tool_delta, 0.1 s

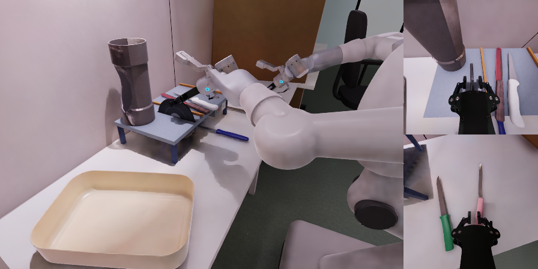R 292 493 1123, -46 77 45, 70 0 71, 19. L -97 374 822, -72 57 40, 49 1 87, 35. Camera 541, 0 54 84, 100 0 0

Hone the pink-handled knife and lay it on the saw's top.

R502505497499504501519 L500500500500500500499
